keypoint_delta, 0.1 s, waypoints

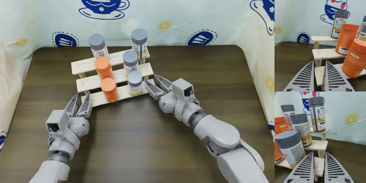R 41 597 342, -53 36 77, 84 12 52, 35. L -217 595 272, 4 36 93, 99 -11 0, 34. Camera 663, -2 90 44, 100 2 0

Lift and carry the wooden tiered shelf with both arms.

R487509523498502500506502504 L500510526496500500504500500
